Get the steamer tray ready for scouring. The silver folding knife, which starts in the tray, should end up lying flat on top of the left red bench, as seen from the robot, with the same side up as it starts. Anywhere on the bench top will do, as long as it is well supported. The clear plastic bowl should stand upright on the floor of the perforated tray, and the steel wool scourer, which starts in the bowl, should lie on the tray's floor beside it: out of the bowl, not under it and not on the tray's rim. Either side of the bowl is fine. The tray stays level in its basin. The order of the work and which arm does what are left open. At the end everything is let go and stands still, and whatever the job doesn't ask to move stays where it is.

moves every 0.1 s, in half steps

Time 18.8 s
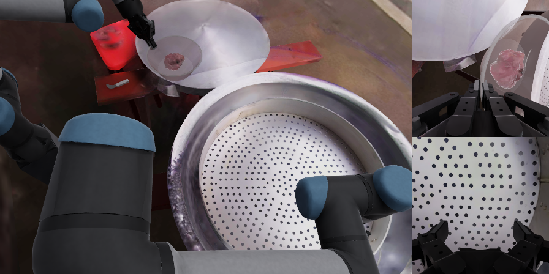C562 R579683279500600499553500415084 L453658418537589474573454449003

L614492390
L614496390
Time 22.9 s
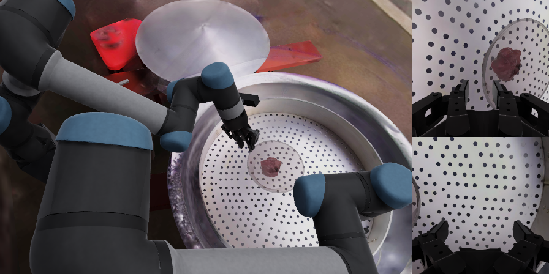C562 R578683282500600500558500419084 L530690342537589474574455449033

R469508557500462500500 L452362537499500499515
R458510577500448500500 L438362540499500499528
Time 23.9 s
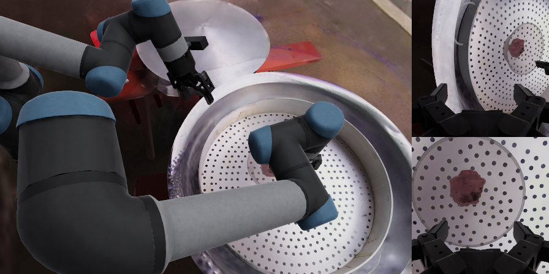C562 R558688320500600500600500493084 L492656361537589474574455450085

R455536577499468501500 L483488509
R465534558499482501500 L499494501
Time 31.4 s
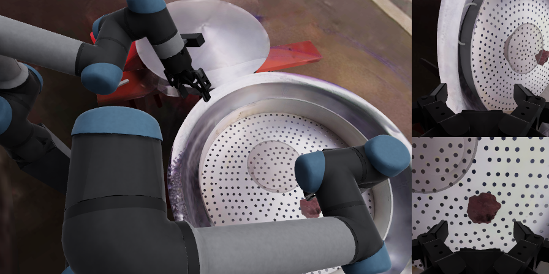C562 R581683296499600500600501504085 L490655361537589474573454450085

R500460500
R501480501
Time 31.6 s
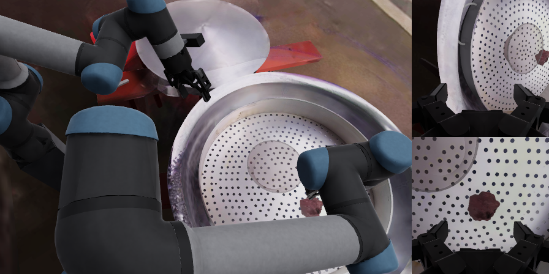C562 R581680296499600500600501504085 L490655361537589474573454450085

R500494500
R500496500
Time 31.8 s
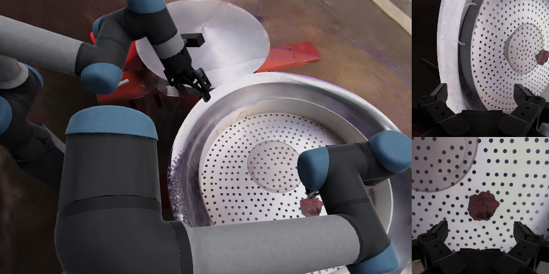C562 R581680296499600500600501504085 L490655361537589474573454450085

hold
hold
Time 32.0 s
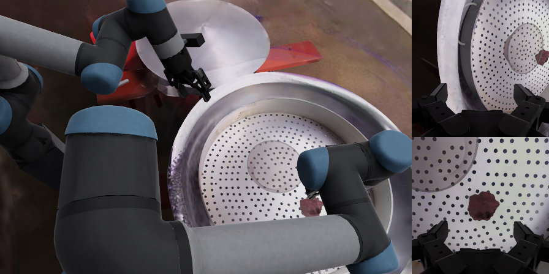C562 R581680296499600500600501504085 L490655361537589474573454450085

hold
hold
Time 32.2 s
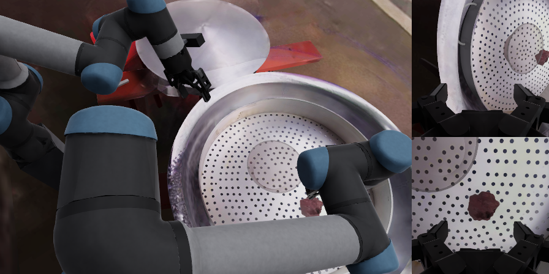C562 R581680296499600500600501504085 L490655361537589474573454450085

hold
hold
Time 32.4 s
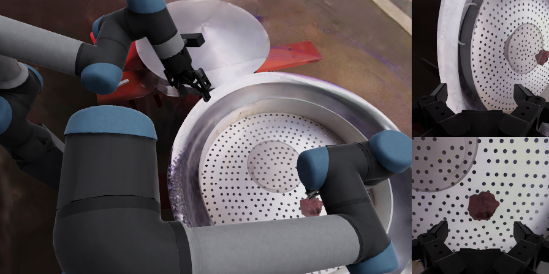C562 R581680296499600500600501504085 L490655361537589474573454450085

hold
hold
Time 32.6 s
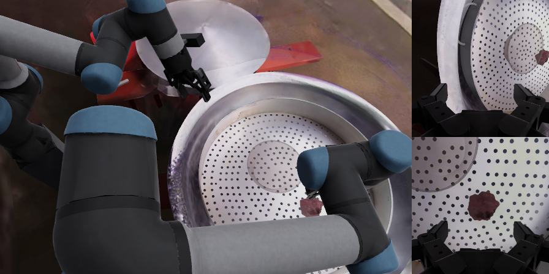C562 R581680296499600500600501504085 L490655361537589474573454450085

hold
hold
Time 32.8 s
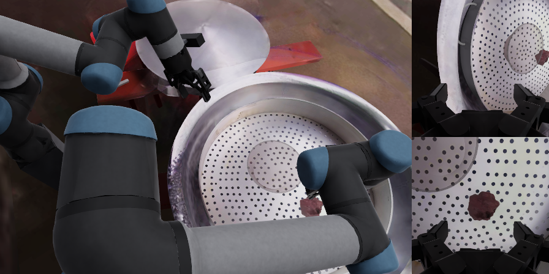C562 R581680296499600500600501504085 L490655361537589474573454450085

done
